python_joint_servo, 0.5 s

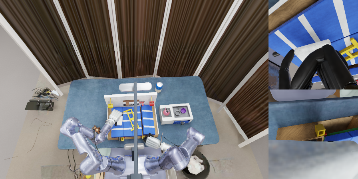R joints 36 -92 -30 -88 -110 88 -80, 212 -114 106, 49 24 -84, -3 97 26, 18, tips -16 96 117, -32 113 143, -31 77 88, -46 80 76, -61 81 63. L joints -58 -74 -7 -127 24 69 62, 348 121 141, -17 -33 -93, 88 -47 1, 85, tips 26 76 133, 41 148 141, 32 81 73, 48 82 65, 64 82 55. Camera -92 9 1389, 51 -2 -86, -3 -100 0
right.servo_j([0.621, -1.607, -0.523, -1.529, -1.924, 1.533, -1.402])
right.gripper.move(0.018)
right.move_thumb(-0.016, 0.096, 0.117)
right.move_index(-0.032, 0.113, 0.143)
right.move_middle(-0.031, 0.077, 0.088)
right.move_ring(-0.046, 0.080, 0.076)
right.move_little(-0.061, 0.081, 0.063)
left.servo_j([-1.008, -1.284, -0.127, -2.213, 0.423, 1.201, 1.075])
left.gripper.move(0.085)
left.move_thumb(0.026, 0.076, 0.133)
left.move_index(0.041, 0.148, 0.141)
left.move_middle(0.032, 0.081, 0.073)
left.move_ring(0.048, 0.082, 0.065)
left.move_little(0.064, 0.082, 0.055)

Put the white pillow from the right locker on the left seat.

right.servo_j([0.615, -1.651, -0.514, -1.483, -1.908, 1.519, -1.395])
right.gripper.move(0.000)
left.servo_j([-0.918, -1.259, -0.082, -2.195, 0.540, 1.166, 1.035])
left.gripper.move(0.039)
left.move_thumb(0.026, 0.075, 0.133)
